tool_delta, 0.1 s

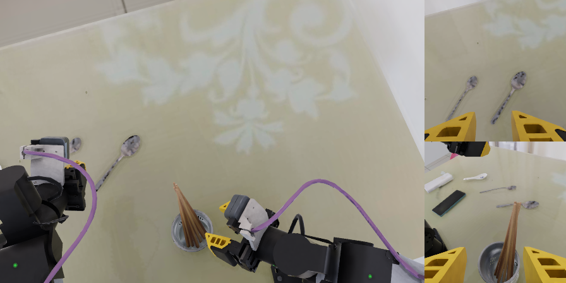R 11 800 74, -84 40 38, 47 17 86, 44. L -266 825 181, 3 67 74, 100 -1 -4, 24. Camera 1060, 0 96 26, 100 0 0

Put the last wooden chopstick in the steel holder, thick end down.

R503501497498499500501 L500500500500500500499
